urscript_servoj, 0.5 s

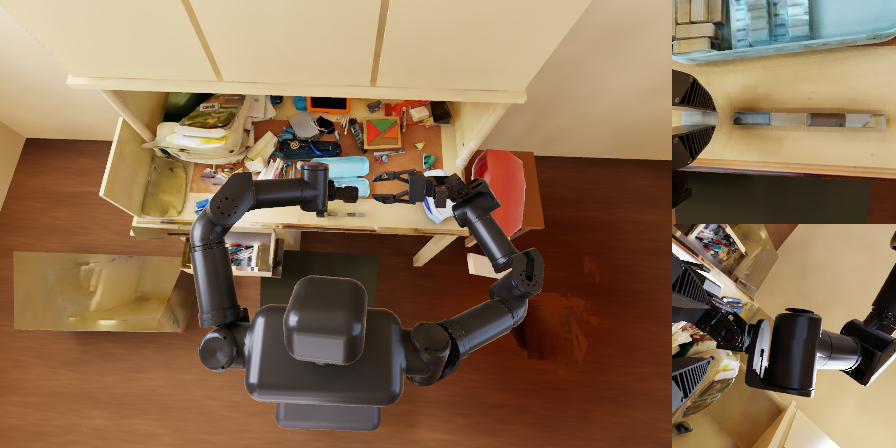R joints 118 -119 -110 -87 -49 -45 57, 444 -123 284, -3 100 -9, 76 8 64, 41. L joints 72 167 61 -92 66 60 -33, 457 45 29, 0 0 -100, -100 0 0, 11. Camera 27 -21 1231, 30 1 -95, 3 -100 0
servoj([2.0587, -2.0700, -1.9124, -1.5145, -0.8518, -0.7772, 0.9971]) # right
rq_move(144) # right
servoj([1.2613, 2.9129, 1.0605, -1.5980, 1.1445, 1.0407, -0.5720]) # left
rq_move(225) # left

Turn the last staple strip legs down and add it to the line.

rq_move(141) # right
servoj([1.3273, 2.9023, 1.1000, -1.5833, 1.0765, 1.0653, -0.5836]) # left
rq_move(255) # left
